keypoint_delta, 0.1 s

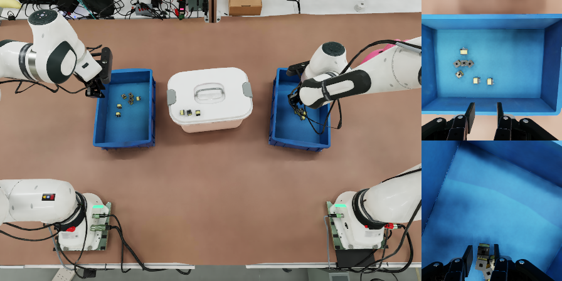R 379 993 542, 0 100 0, 95 0 31, 32. L -419 828 503, 0 100 -1, 6 -1 -100, 34. Camera 1040, -1 94 35, 100 1 0

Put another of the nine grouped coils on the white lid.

R499503497506500501497499499 L500500500499500504500500495
